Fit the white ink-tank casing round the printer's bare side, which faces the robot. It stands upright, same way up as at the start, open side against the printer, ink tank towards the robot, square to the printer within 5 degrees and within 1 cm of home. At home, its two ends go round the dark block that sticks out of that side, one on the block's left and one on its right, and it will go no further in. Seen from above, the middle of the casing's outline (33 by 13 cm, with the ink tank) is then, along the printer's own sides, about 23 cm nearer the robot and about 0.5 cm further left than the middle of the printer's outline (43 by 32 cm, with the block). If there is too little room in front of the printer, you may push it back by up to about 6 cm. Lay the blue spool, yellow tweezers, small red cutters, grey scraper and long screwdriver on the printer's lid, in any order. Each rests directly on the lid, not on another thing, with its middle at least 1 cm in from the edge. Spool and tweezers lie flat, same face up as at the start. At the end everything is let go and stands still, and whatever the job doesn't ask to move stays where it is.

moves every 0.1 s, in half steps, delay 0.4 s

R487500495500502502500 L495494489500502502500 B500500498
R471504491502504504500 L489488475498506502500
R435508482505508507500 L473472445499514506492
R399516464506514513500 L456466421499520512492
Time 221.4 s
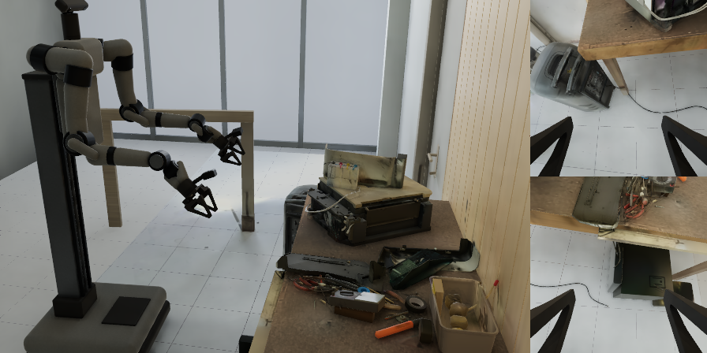C520 R458676646571567479488482402089e343622671 L476674786575566504486522403090e359620790

R372522457508516517500 L447454396498526514488
R362520458510518517500 L443448392498528514492
R360520456510518517500e410514521 L442446388498528514488e498498500
R361520462510516517500e416510524 L441448392500528516493e509496495
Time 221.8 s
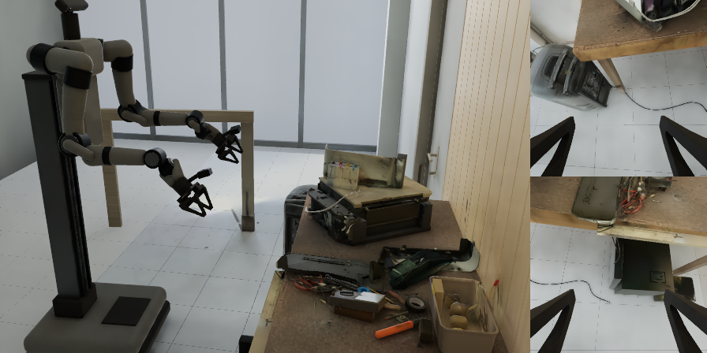C520 R448675643568570478483485403089e336623671 L471669776572569499478521405081e357621791

R363518464512516517500 L443446392502528516488
R363518466514516516500 L448436389502528514492
R365516464514516514500 L453432391501528512488
R365516466514516514500 L452432385501530512493
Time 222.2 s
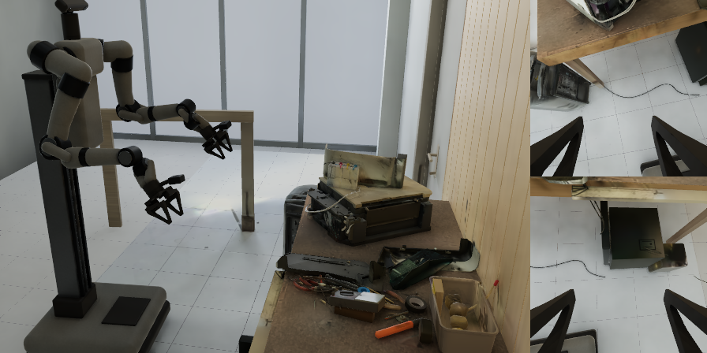C520 R422676632557578474472489405089e319626673 L458660754561577485458516411065e356620792

R363516466514514514500 L456440401501526510490
R365514464514514514500 L465442414501522506494
R380512470514512514500 L477460442502514504496
R398510476511510511500 L490474465502510502500
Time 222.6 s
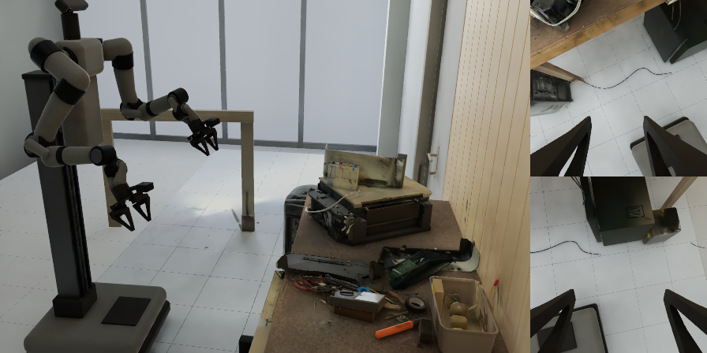C520 R395678624546585476461495408089e305625676 L446650732547585476439512421048e362618789

R432506486507506507500 L499488488
R453508492505504505500 L500494496
R480506500
R488504501
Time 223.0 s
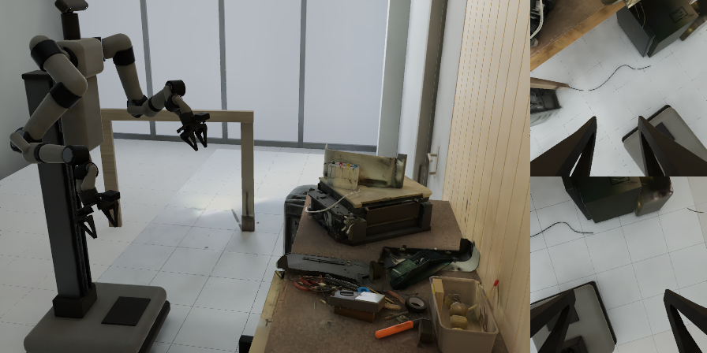C520 R372679616537591480453500412089e295622677 L440642719541586470430508429041e369615785

R492502501
R492504501
R494504501
R494504501
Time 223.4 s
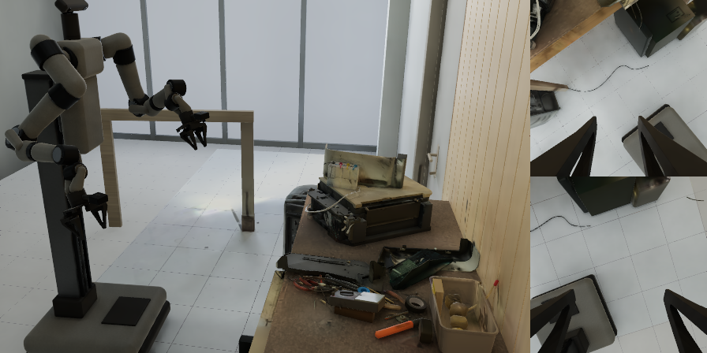C520 R367680615535591481451500413089e292621677 L440641718540586469430508429041e370614785

R496502500
R496502500
hold
hold
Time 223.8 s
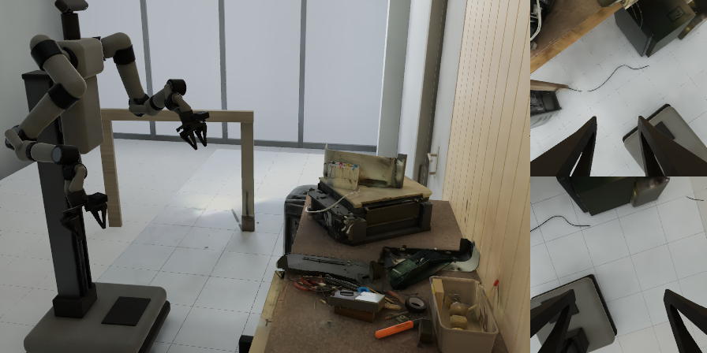C520 R367680615535592481451500413089e292621677 L440641718540586470430508430041e371614785

B504498502
B509496505
B514495506
B517493507
B518493507
B518492507
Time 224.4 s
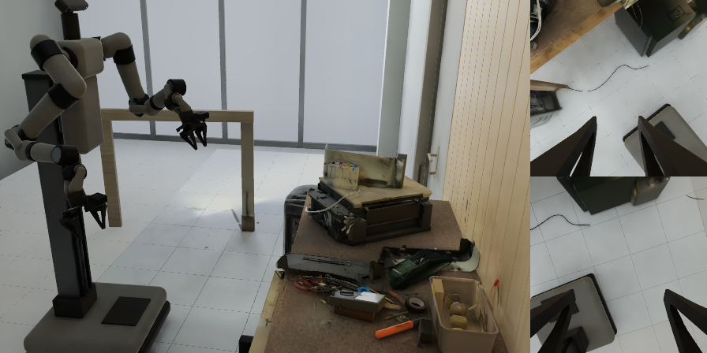C520 R366680615535592481451500413089e292621677 L440641718540586470430508430041e371613785

B518492507
B518492507
B518493507
B518493507
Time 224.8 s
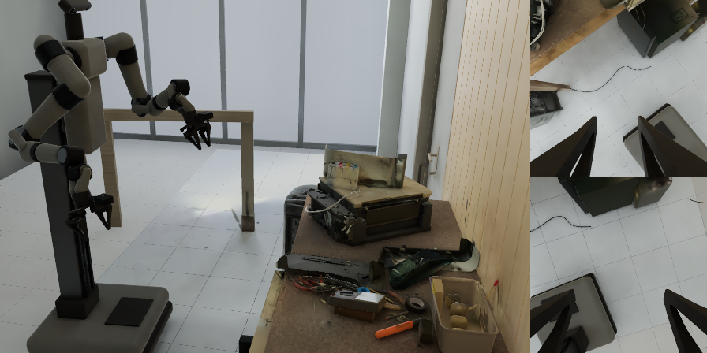C520 R372680614535592482453500412089e297621675 L445641718541586471431508428041e374613784

B518493507
B518492507
B518492508
B518492507
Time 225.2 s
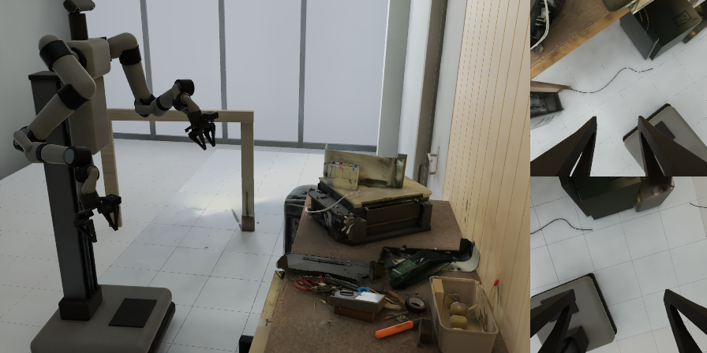C520 R379680612535592482454500411089e302621672 L450641718541586471432508427041e378613782

B518492507
B517493507
B517493507
B517493507
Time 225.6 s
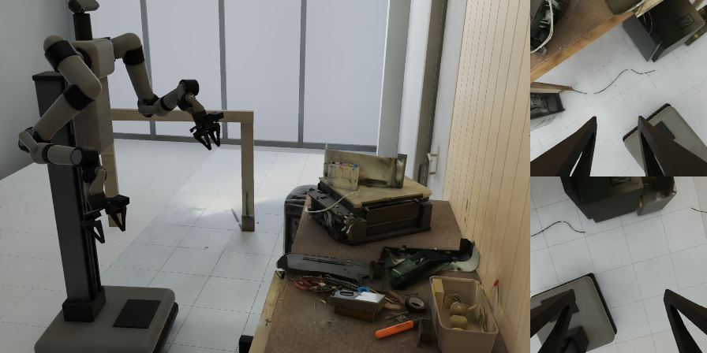C520 R385680611536592483456500410089e308621670 L454641717542586472433508426041e382613781

B518492507
B518492507
B518492507
B518492508
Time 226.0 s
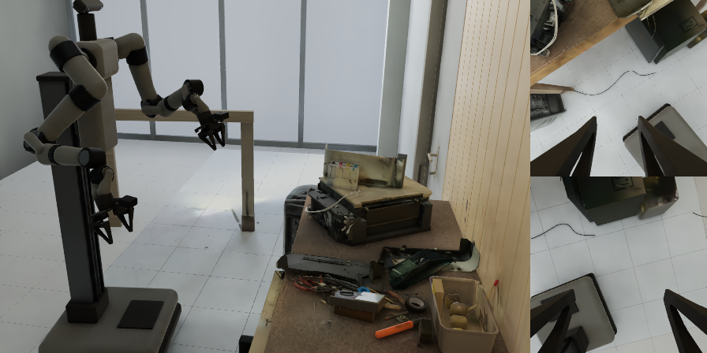C520 R391680610536592483457500410089e313621667 L459641717542586473434508425041e385613780

B518492508
B518492507
B518493507
B518493507
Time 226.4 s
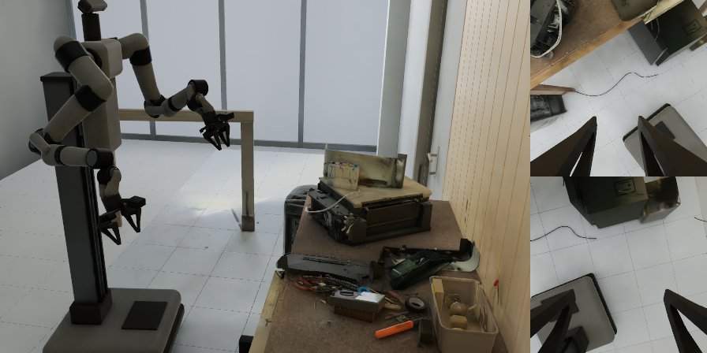C520 R398680609536592484458500409089e318621665 L464641717543586473435508424041e389613778

B518493507
B518492507
B518492507
B518492507
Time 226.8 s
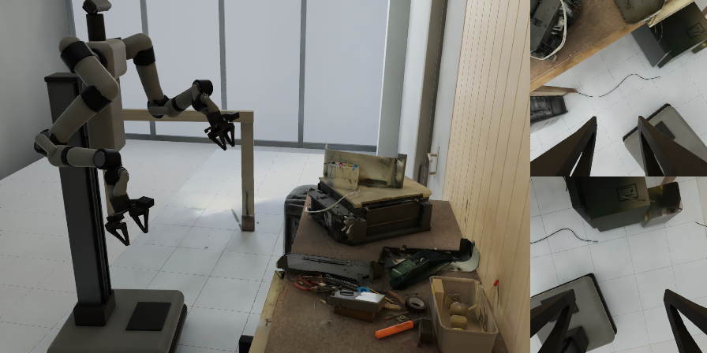C520 R404680608536592484460500408089e324621662 L468641717543586474436508423041e393613777

B518492507
B517492507
B517492507
B517493507
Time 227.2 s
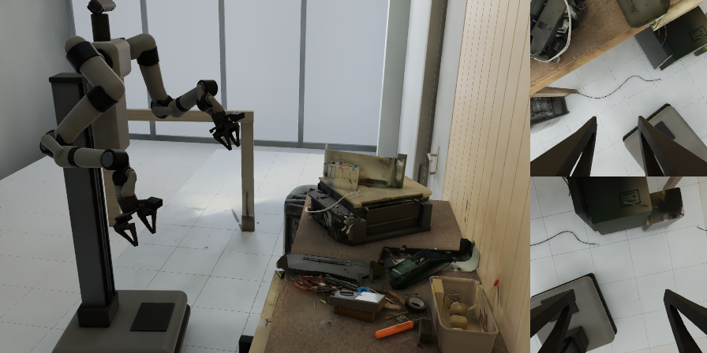C520 R411680607537592485461500408089e330621660 L473641717543586475438508422041e397613776

B518493507
B518493508
B518492508
B518492507
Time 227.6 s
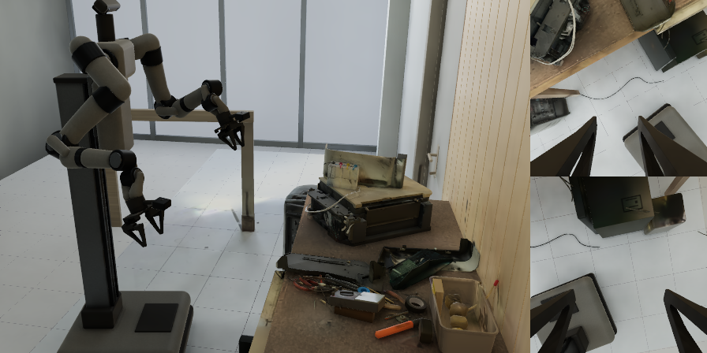C520 R417680606537592485463500407089e335621658 L478641717544586475439508421041e400613775

B518492507
B518492507
B518492507
B518492507
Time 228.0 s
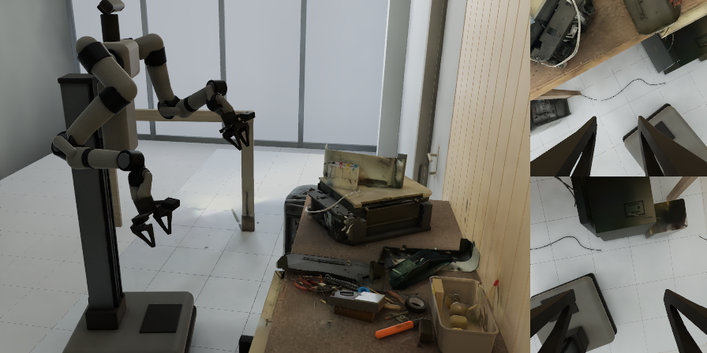C520 R423680605537592486464500407089e341621656 L482641718544586476440508420041e404613774

B518493507
B517493507
B517493507
B517492507
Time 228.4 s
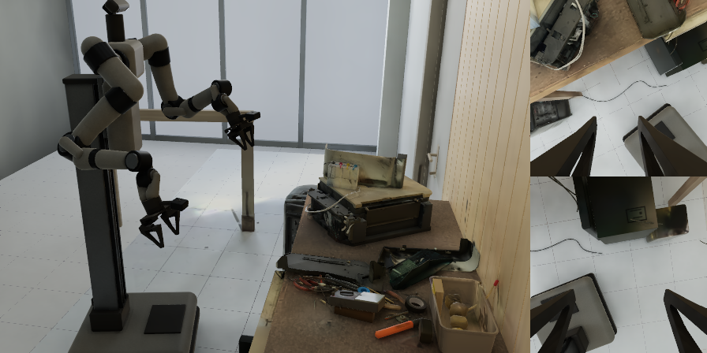C520 R430680604537592487466500406089e346621654 L487641718545586477441508419041e408613773

B518492508
B518492507
B518492507
B518492507
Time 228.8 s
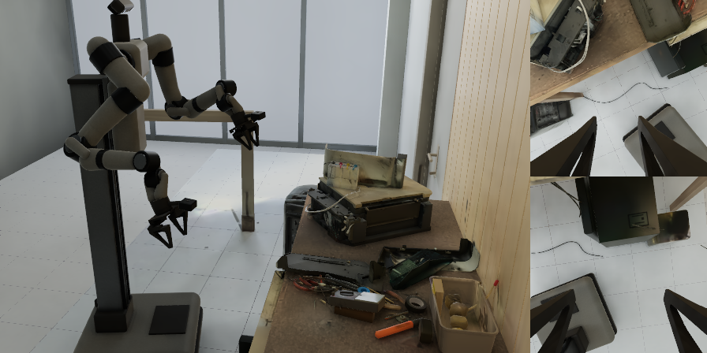C520 R436680604537592487467500406089e352621652 L492641718545586477443508419041e412613772

B518492507
B518492507
B518493508
B517493508
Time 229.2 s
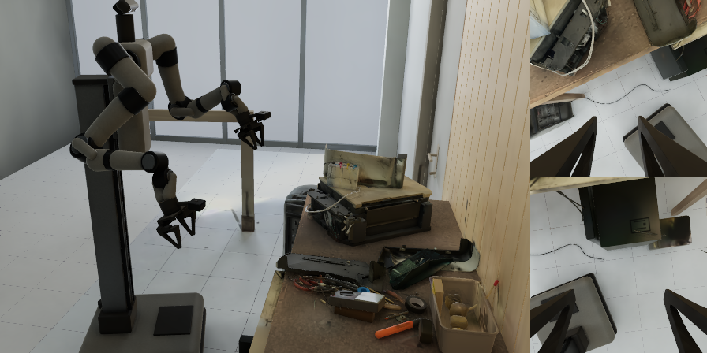C520 R443680603538592488469500405089e358621651 L496641718545586478444508418041e415613771

B517493507
B517492507
B517492507
B518492507
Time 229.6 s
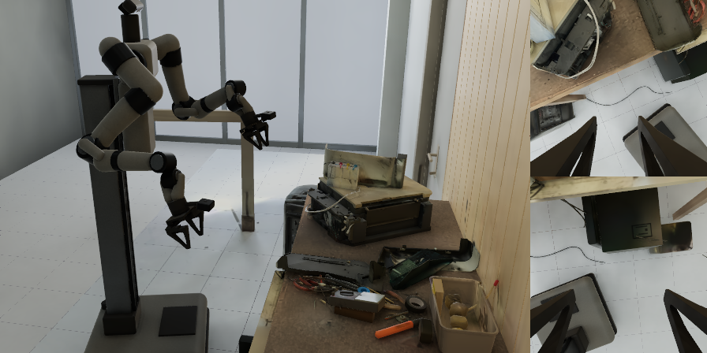C520 R449680603538592488470500405089e364621649 L501641719546586479445508417041e419613770

B518492507
B518492507
B518492507
B518492507
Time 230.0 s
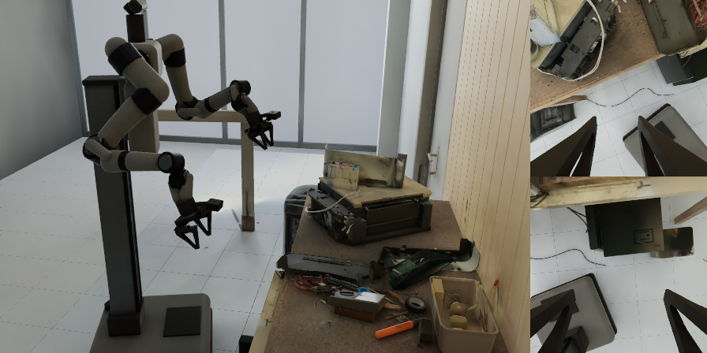C520 R456680603538592489472500404089e369621647 L505641720546586479447508416041e423613770

B518493507
B517493507
B517493507
B517492507
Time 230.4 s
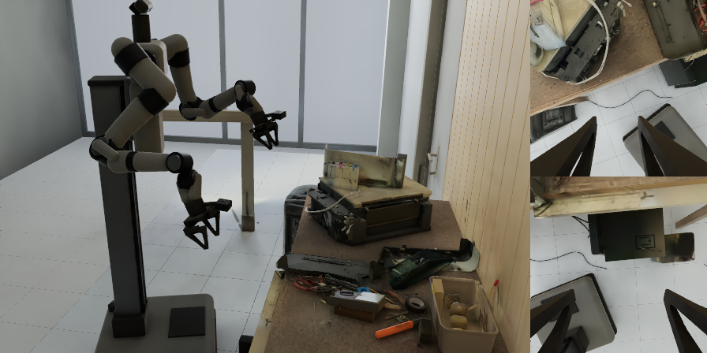C520 R462680603538592490473500404089e375621646 L510641720546586480448508415041e427613769

B517492507
B518492508
B518492508
B518492507
